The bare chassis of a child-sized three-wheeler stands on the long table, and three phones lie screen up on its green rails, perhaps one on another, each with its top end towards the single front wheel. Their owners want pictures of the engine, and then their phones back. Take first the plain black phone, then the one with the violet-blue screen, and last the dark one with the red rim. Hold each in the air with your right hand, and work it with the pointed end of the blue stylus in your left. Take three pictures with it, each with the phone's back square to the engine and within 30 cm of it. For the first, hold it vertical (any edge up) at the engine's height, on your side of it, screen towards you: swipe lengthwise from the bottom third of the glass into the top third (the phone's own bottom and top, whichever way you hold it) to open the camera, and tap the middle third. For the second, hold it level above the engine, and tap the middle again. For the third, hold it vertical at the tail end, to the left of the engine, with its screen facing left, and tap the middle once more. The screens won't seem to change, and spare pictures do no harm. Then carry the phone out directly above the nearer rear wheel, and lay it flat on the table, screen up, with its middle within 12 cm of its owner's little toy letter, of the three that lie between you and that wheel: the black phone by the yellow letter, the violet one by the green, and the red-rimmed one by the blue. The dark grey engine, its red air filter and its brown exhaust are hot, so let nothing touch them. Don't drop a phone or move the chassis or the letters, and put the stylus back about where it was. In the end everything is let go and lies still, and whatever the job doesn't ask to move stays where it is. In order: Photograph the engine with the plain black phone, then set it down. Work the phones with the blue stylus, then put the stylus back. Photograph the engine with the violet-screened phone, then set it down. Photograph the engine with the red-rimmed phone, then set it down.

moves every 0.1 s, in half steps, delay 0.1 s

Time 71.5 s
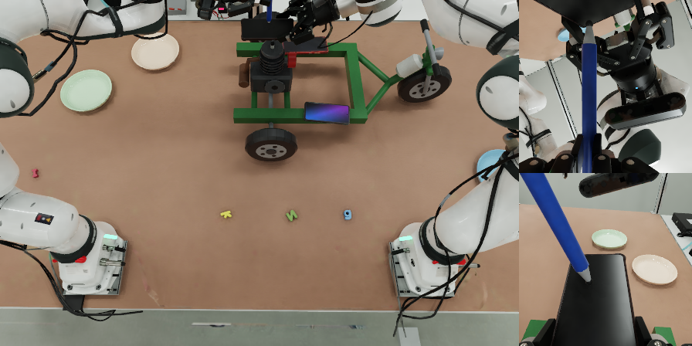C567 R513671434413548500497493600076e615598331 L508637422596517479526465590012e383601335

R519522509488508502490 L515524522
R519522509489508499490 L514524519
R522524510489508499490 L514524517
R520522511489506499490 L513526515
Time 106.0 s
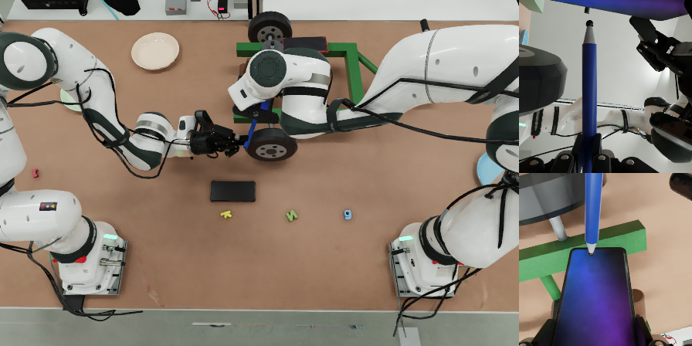C567 R503695397495587550403485517077e604594314 L493706361594468490471407522012e373622358

R505500496 L497498497
R505502496 L497498497
R505502496 L497498497
R503502497 L497498497
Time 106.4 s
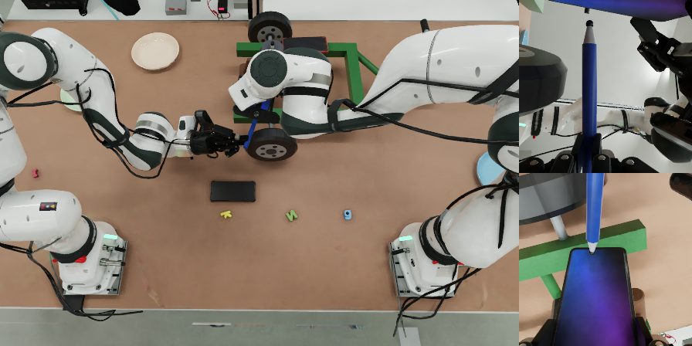C567 R503694397495587550403485517077e605594314 L493706361594468490471407522012e373622358

L497498497
L497498497
L497500497
L497500497
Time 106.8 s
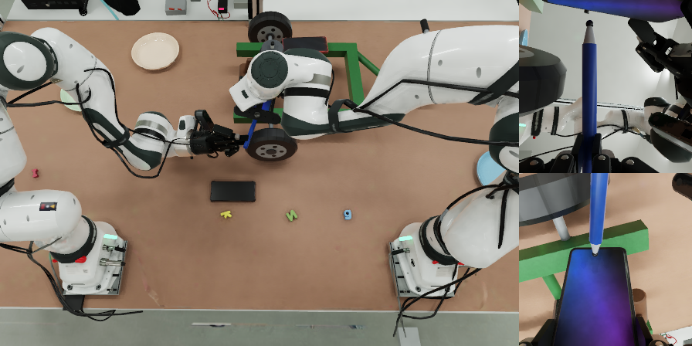C567 R504695397496587550403485517077e605594313 L493706361594469490471407522012e373621357

L497500497
hold
hold
hold
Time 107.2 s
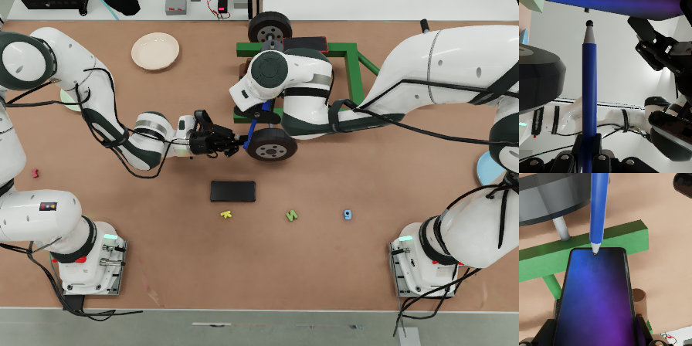C567 R504695397496587550403485517077e605594313 L493706360594469489472407522012e373621357

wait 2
L502510518
L502520533
L505520544
L512518551
L516514543
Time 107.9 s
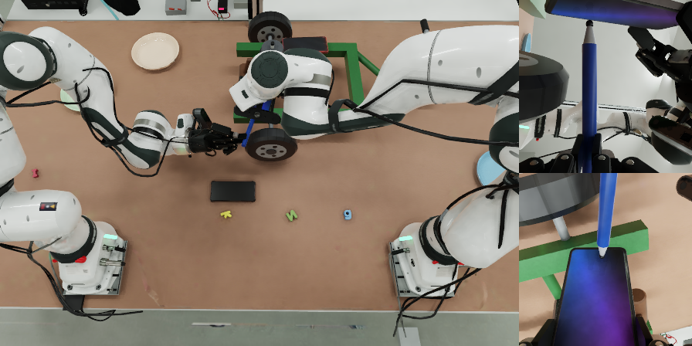C567 R504695397496587550403485517077e605594313 L492707365595470490473406521012e373621357

L518514532
L517512522
R495500497 L517510520
R494500495 L517498520
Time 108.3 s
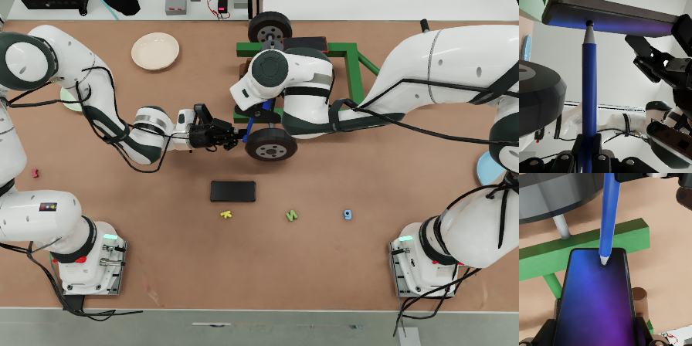C567 R504695397496587550403485517077e605593313 L492707366595470489473406521012e373621357

R494500495 L519484519
R494500495 L522466523
R495500497 L524446524
R495500497 L524430528
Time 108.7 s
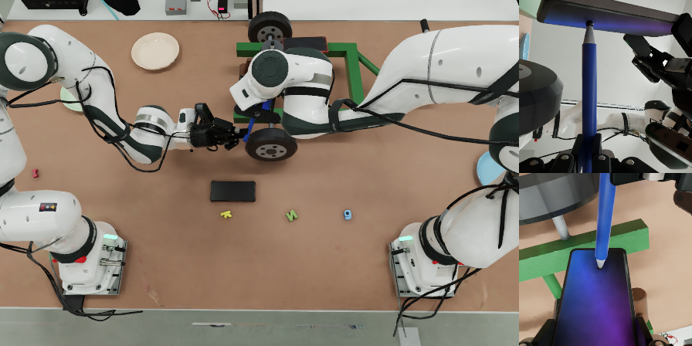C567 R504695397496587550403485517077e605593313 L493705366594470488472406521012e373620356

R498500501 L522422531
L521420533498494501490
L516424533496492501490
L512434532496492501490
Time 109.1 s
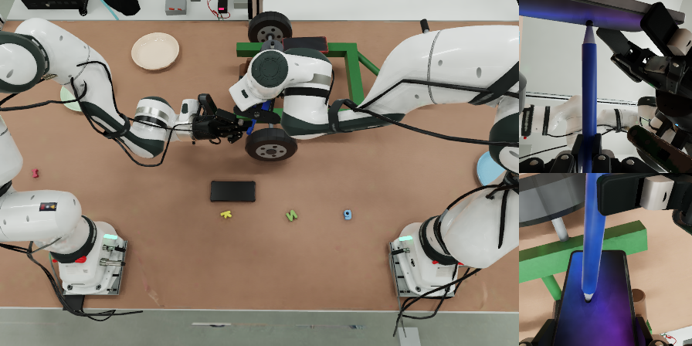C567 R503695397495587550403485517077e605593313 L497693367594468485472406521012e374613351

L508444531496490501490
L505464530496490501490
L503480529494490502490
L498488507494490502490
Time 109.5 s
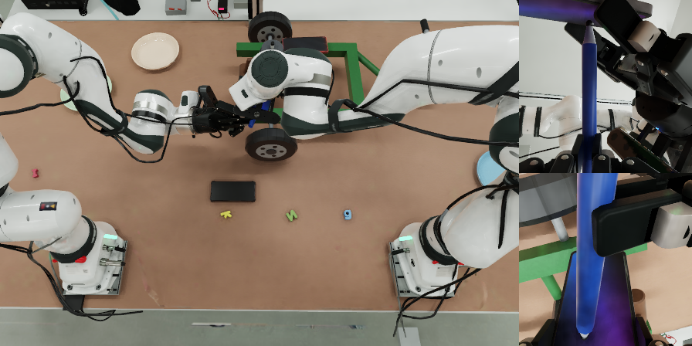C567 R503694397495587550403485517077e605593313 L498687368594469485472406520012e375608346

L494490487494492502490
L492502473494492500490
R503502503 L488512468496492499490
R504502505 L488528481497492499490
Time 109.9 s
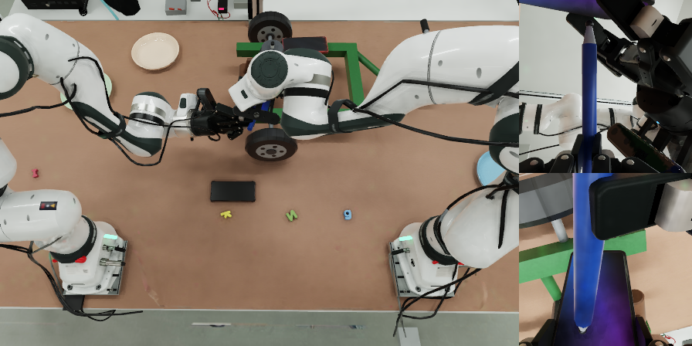C567 R503694396495587550403485517077e605593313 L497687364594470485473406522012e374607344

R504502505 L489542497499490498490
R504502505 L493544519499490496490
R503502503 L497548530499492496490
R501502504 L507540542498494494490
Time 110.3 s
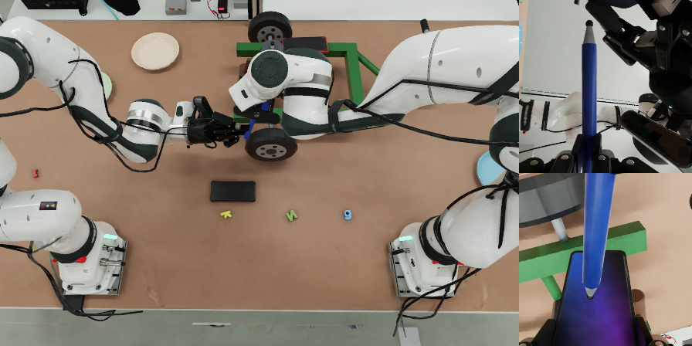C567 R503694397495587550403485517077e605593313 L494692361595472487475406522012e374607344

L514532546500496494490
L521524546500498494490
L523520545502498493490
L523520539500500494490
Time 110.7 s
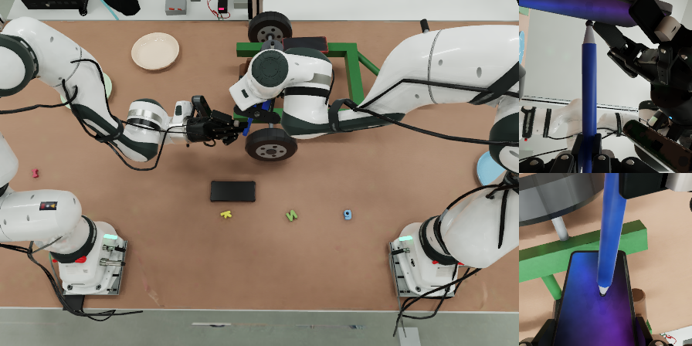C567 R504694397495587550403485517077e605593313 L494694366595471490474406522012e374610347

L521520535
L521522533
L521522533
L518520532
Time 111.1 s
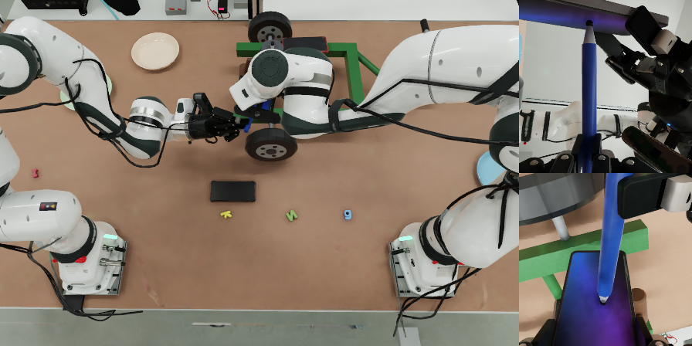C567 R504695397496587550403485517077e605593313 L494695368595470489473406521012e374611349

R495502497 L518520530
R494500495 L517520528
R494500495 L517520528
R494500495 L511514501
R494500495 L507510475
R497494503497502505490 L506502471495502497490
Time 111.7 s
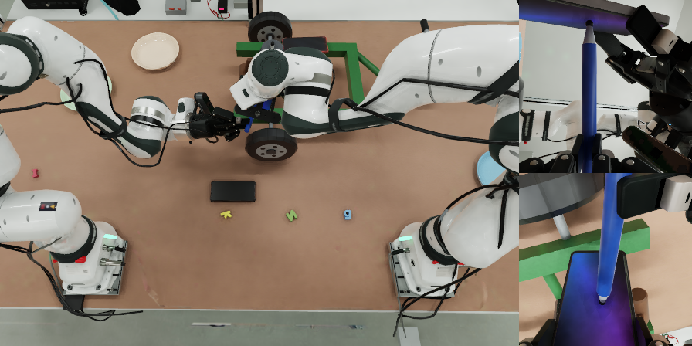C567 R504695397496587549403485517077e605594313 L495695368595470488473406521012e374612349

R500490515494506508490 L504494472494502500490
R508476539486514515490 L501472483487510504490
R514464558478522524490 L498452494479516507490
R517446581469530535490 L497424511471526515490
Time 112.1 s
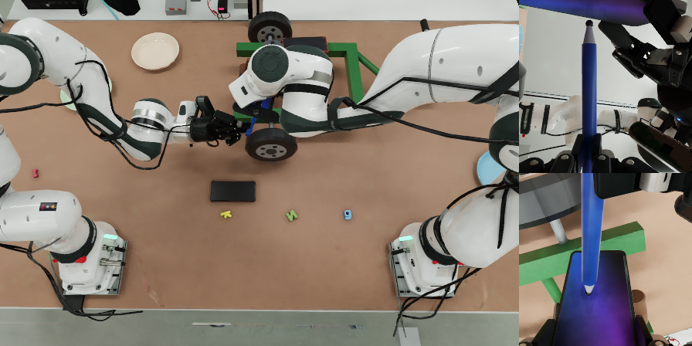C567 R503694397494589546404483521077e605594314 L496694365594470487474407526012e374611348

R519434595463534543490 L496402526467532521490
R517430595459538550490 L502390546465534528490
R516428591456540554490 L508386558464532532490
R513436582457540555490 L513384569463528535490
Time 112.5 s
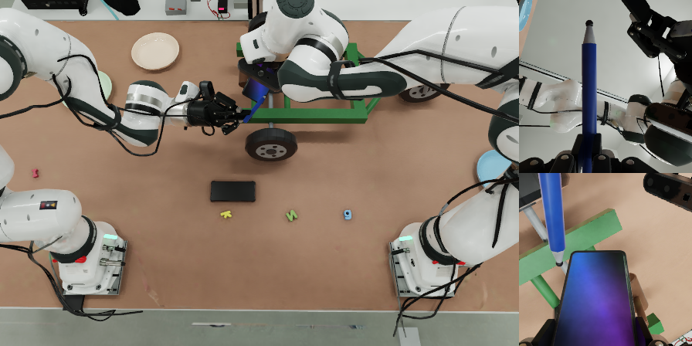C567 R506685409482594529414470542077e608594317 L495681369594474477487412546012e374603340

R511442574455540556490 L518384578463526535490
R513454569453542557490 L524382589461520535490
R515462569451544557490 L527378600461516535490
R521470569448546556490 L531378614461510537490
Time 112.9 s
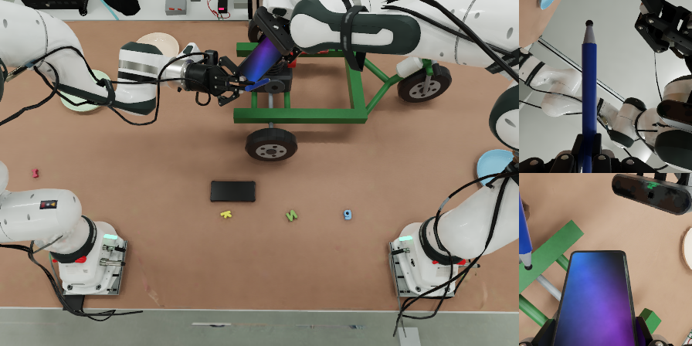C567 R508676420456589512439460569077e612594321 L498661381594487468512425565012e375597329

R526476569446546557490 L535378625461508537490
R529484566445548557490 L540392636463502537490
R529490566444548555490 L546406647463496537490
R526496557445546553490 L550438652465490534490
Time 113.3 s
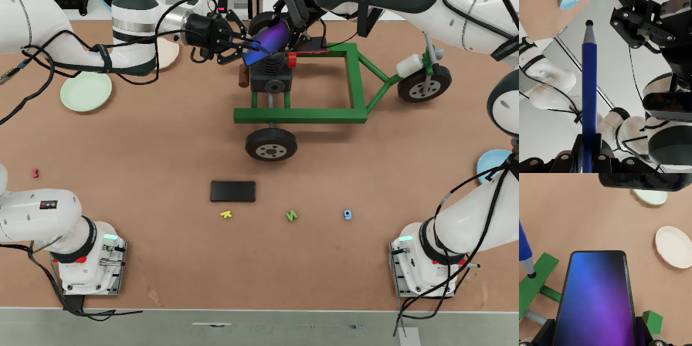C567 R513673428434575502469469590077e615596327 L502642397594502467528443577012e376596329

R521500548447544550490 L551466658463486530490
R513500536452536542490 L548498648467486523490
R510500524459530536490 L545520637472486517490
R507498515468522527490 L536530610478488511490
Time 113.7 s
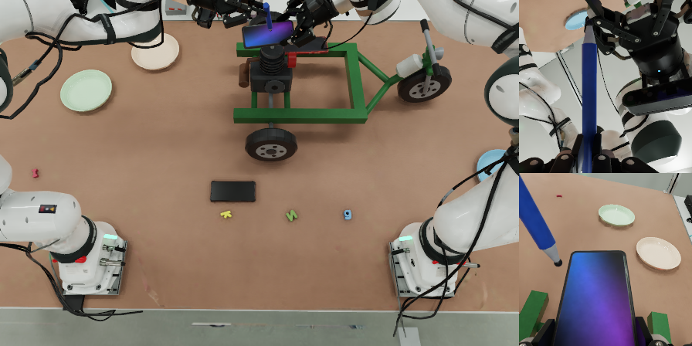C567 R515674433420560500489486598077e617597331 L507636413595513473530458586012e378599333

R505496511474518518490 L529530587483490505490
R508496506483512512490 L521522560488494502490
R508494506488510508490 L516516543492496500490
R510494505489508505490 L510512532
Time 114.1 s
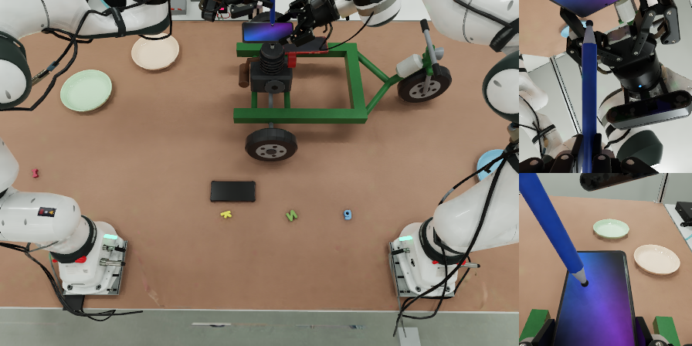C567 R514674434415553499495494600077e618599333 L510639422596515476528466590012e380604340

R510496505491508505490 L509510529
R512496505490508503490 L508512527
R512498505492508502490 L508514527
R509500501494504502490 L507512523
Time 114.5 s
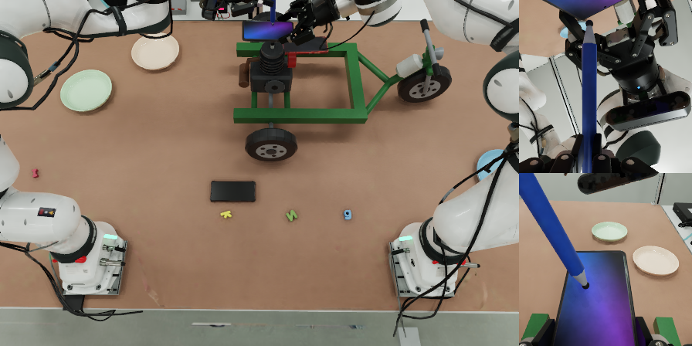C567 R515674435415552500498496600077e619599333 L510639423596516476528466590012e380605341

R506500498 L508510518
R503502495 L505506511
L503500503
L499496498
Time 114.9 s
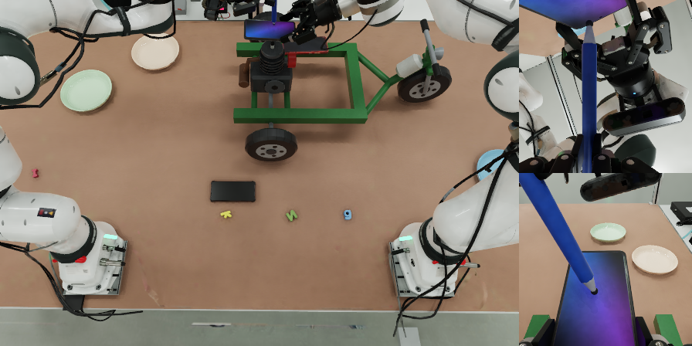C567 R516674435414551500499498600077e619599333 L511641426596515476527468591012e381608344

L499494496
L498496494
L496498495
L496500495
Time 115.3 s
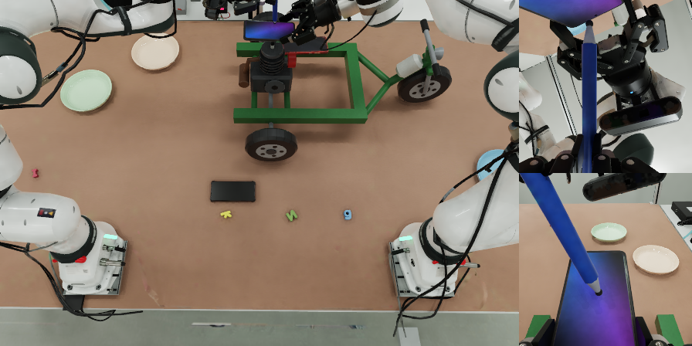C567 R515674435414551500499499600077e619599333 L511640426596514476527467591012e381608344

L496500495
L496500495
L496500495
L496500495
L496500495
L496500495
L496500495
L496502495
L496504495
L496504495
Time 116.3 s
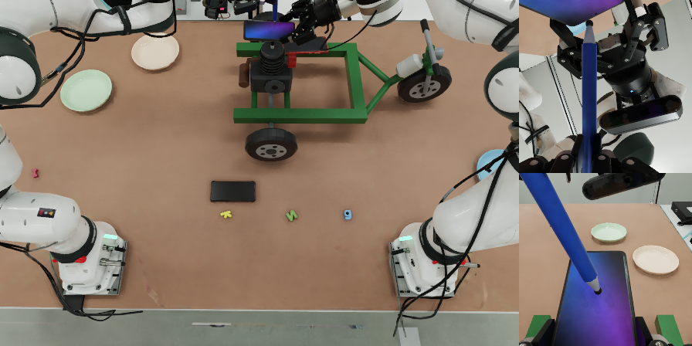C567 R515674435414551500499499600077e619598333 L511640426596514476527467590012e381608344

L497504497
hold
hold
hold
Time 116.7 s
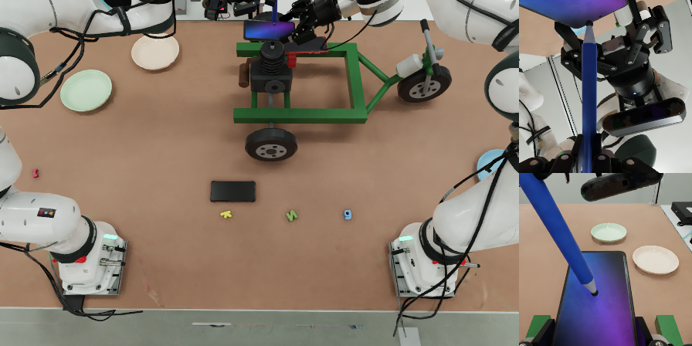C567 R515674435414551500499498600077e619598333 L511641425596515476528468591012e381607343

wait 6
L504514501
L506528500
L504534501
L505534503
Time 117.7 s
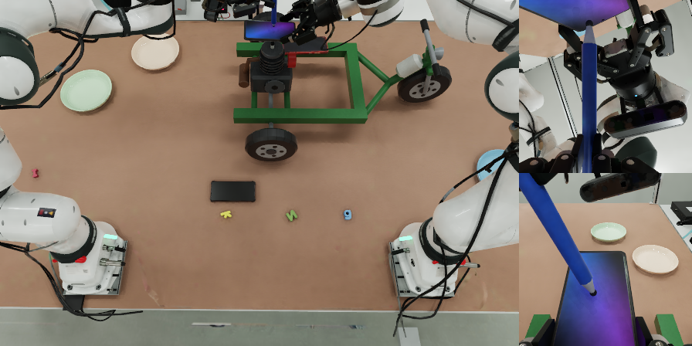C567 R516674435414551500499498600077e619598333 L511642425596516476528468591012e381607343

L504530505
L504526507
L503522510
L504524511
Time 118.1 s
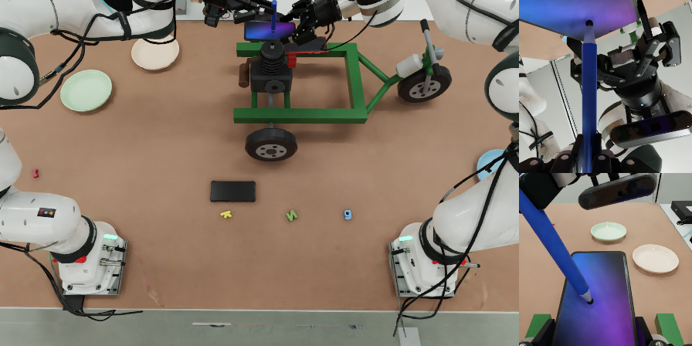C567 R516674435414552500499499600077e619598333 L511646424596517476528468591012e381607343

R497494503 L504522513
R497494503 L504520513
R497494503 L502520514
R497494503 L502520514
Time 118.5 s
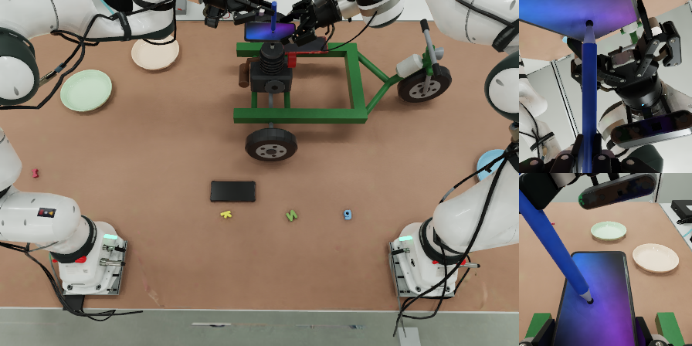C567 R516674435414552500499498600077e619598333 L511646424596517476528468590012e381607343

R497494503 L504498513
R497494503 L507476515
R494492500501500496490 L502468514503500497490
R489494499501500491490 L496462514509502495490
R481498491500500481490 L478460509523510493490
R473508487501502468490 L457462503537518492490
R461514483502506453490 L430472497555530489490
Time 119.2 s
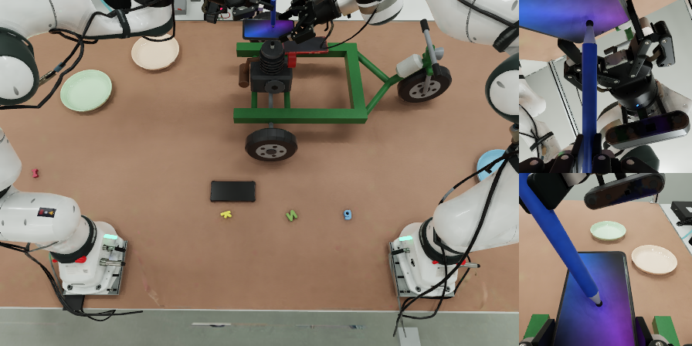C567 R514672434416555501498496600077e618598332 L509643425596516476529462588012e380607343

R452516479504508446490 L408482495568536489490
R440518477509510441490 L393506494574540487490
R435522479513512440490 L386524492576544487490
R434530483519516440490 L383548488576546487490
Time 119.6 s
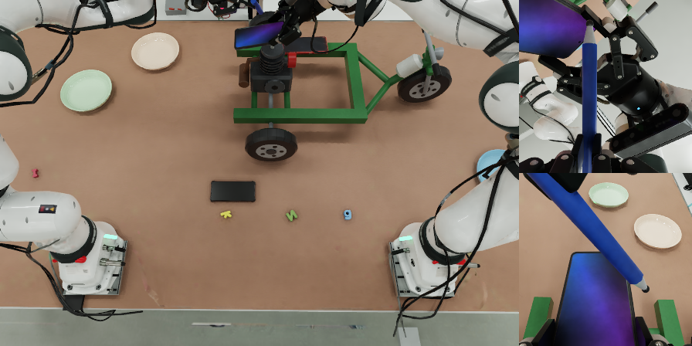C567 R506672429437578506499491600077e612597328 L494643424591521465539431561012e375607344

R431536488524518442490 L383562488574548487490
R429546495529522445490 L381578487572552488490
R425556500533524446490 L379590488569554487490
R424568505540526448490 L376602491567558487490
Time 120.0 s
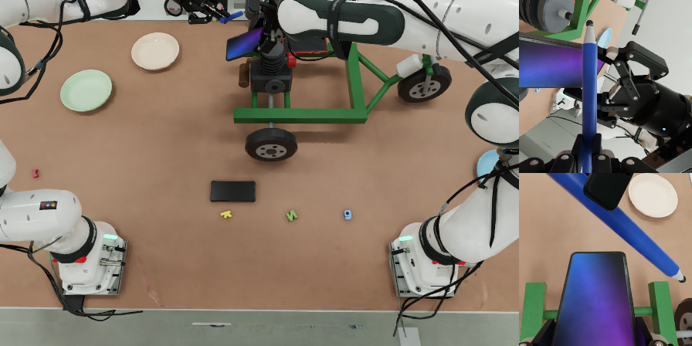C567 R498673424461590521503479598077e604598325 L477653421584531455546415526012e371607345

R425576507546528446490 L372610494567560487490
R428582510553530448490 L373614496566564490490
R431584513560532450490 L374614498566566490490
R434586516567532454490 L385614500565568492490
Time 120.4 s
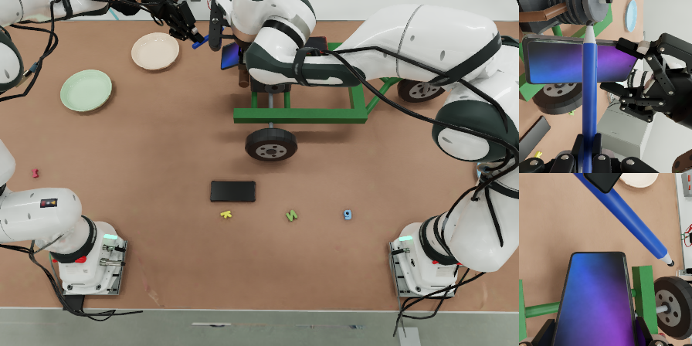C567 R487681420492587548507452588077e589605321 L454673418568548445542412475012e367610348

R437586520572530455490 L394614504563570495490
R441588520577526459490 L414616506560570496490
R446586521582522462490 L429616508556570497490
R450580520582518466490 L454618512550566499490
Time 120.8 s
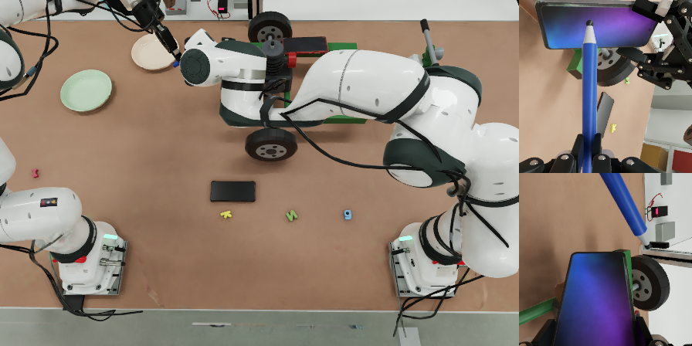C567 R481691418515569571506428569077e574617317 L440689417552563443527424441012e366611349

R453574517580512469490 L475620514545562503490
R457562516572506475490 L496606514537552503490
R461550514565502480490 L506594513530546503490
R469534514552500484490 L508570512522534504490
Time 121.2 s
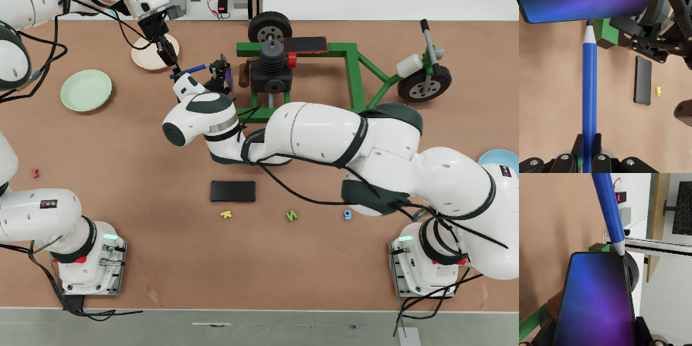C567 R477702417528540587498409542077e560635311 L435705418536576446507440420012e369613351

R475522514540498487490 L504552511516526503490
R481510514529498491490 L500532513509516503490
R488502514521498493490 L497520511505510503490
R492500513517498495490 L495514512503506501490
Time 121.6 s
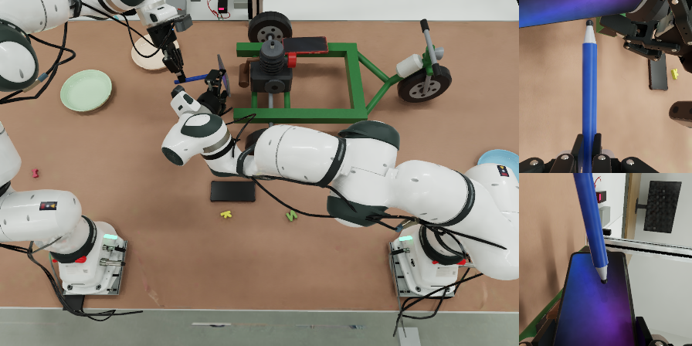C567 R474705417530526592494404529077e555646309 L437711418529580448498446416012e371614352

R493502513515498495490 L497512511
R495506512515498495490 L497512511
R497510509515498493490 L497512511
R497514509513498494490 L499510511
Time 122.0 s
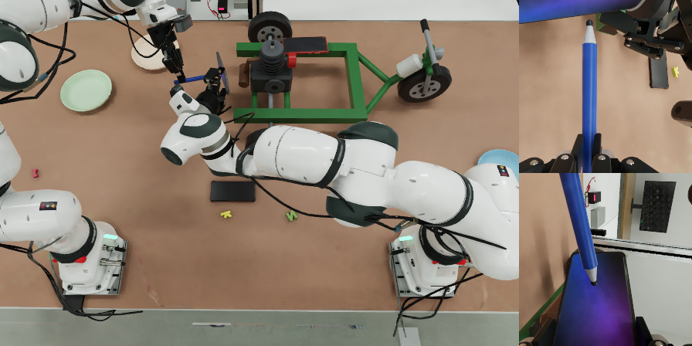C567 R473704418530523592494404526077e555648309 L436712419528580448497446416012e371614352

R497512505510498497490 L501506510
R497506503 L503502510
L503498510
R499492498 L502498506
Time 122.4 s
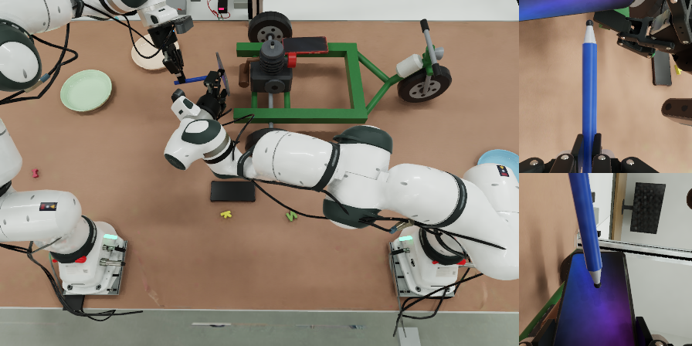C567 R473707419530518594492403521077e554652309 L436713420527581448496447415012e371615353

R502492499
R504496499 L497498497
R504500499 L496498495
R506500498 L498496494
